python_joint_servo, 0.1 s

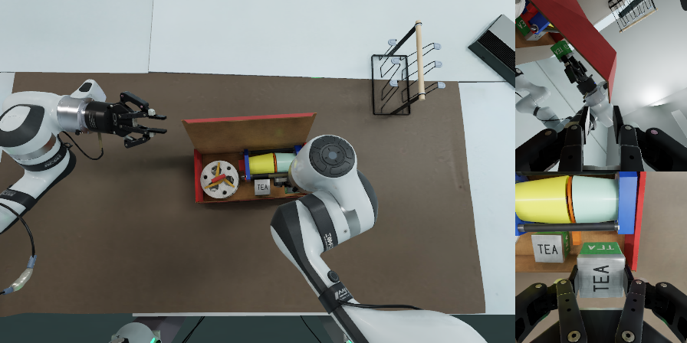R joints 52 13 -27 -105 6 116 21, 534 -114 156, -1 0 -100, 7 -100 0, 51. L joints 41 46 -52 -87 -54 98 -34, 663 234 267, -10 -99 -2, 85 -9 52, 31. Camera 458 11 882, 15 -2 -99, 1 -100 2
right.servo_j([0.915, 0.221, -0.467, -1.833, 0.110, 2.022, 0.362])
right.gripper.move(0.051)
left.servo_j([0.711, 0.806, -0.901, -1.520, -0.945, 1.712, -0.585])
left.gripper.move(0.031)

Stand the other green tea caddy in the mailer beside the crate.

right.servo_j([0.916, 0.222, -0.467, -1.839, 0.113, 2.032, 0.362])
right.gripper.move(0.011)
left.servo_j([0.724, 0.853, -0.916, -1.552, -1.030, 1.745, -0.536])
left.gripper.move(0.030)
